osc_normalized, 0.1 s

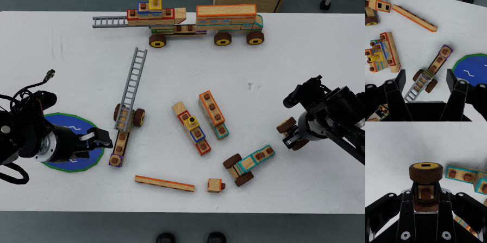R 379 -268 85, 7 7 -99, -59 81 2, 32. L 322 213 185, 9 -42 -90, -25 87 -43, 66. Camera 166 21 1005, 26 0 -97, -1 -100 0

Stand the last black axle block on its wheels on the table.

[0.000, -0.040, -0.043, -0.009, 0.028, -0.043, 1.00, 0.001, 0.002, 0.000, 0.000, 0.000, 0.000, -0.52]
